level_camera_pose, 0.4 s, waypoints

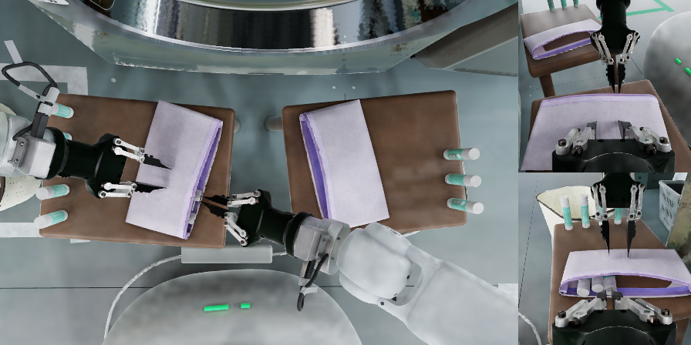R -48 690 -68, -80 55 23, 28 0 96, 6. L -115 669 -28, 68 71 -20, -28 0 -96, 30. Camera 956, 6 100 -3, 100 -6 0
R488672233420555523528500596006 L471667243568571480472500404030

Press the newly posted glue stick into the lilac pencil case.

R488672234420555523528499596036
